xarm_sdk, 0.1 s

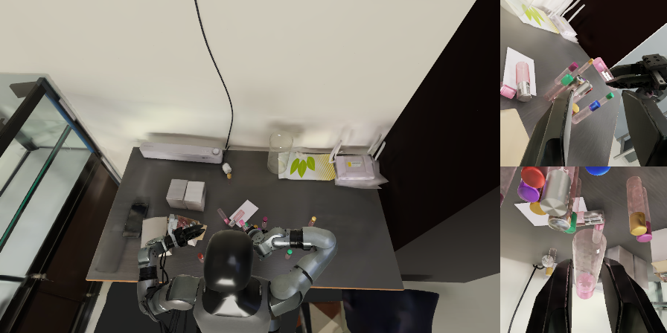R 243 -20 141, 52 31 -80, -61 78 -9, 19. L 234 152 158, 47 -88 1, -63 -32 71, 37. Camera -114 -42 1103, 56 3 -83, 7 -100 1
right.set_servo_cartesian([243.0, -19.9, 141.2, -173.2, 36.6, -138.0])
right.set_gripper_position(193)
left.set_servo_cartesian([234.2, 152.0, 158.0, 89.2, -45.1, 28.3])
left.set_gripper_position(386)

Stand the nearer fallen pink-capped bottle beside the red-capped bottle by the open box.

right.set_servo_cartesian([246.4, -7.6, 148.7, -171.2, 38.5, -132.8])
right.set_gripper_position(58)
left.set_servo_cartesian([235.2, 141.5, 160.6, 85.0, -41.4, 30.2])
left.set_gripper_position(395)
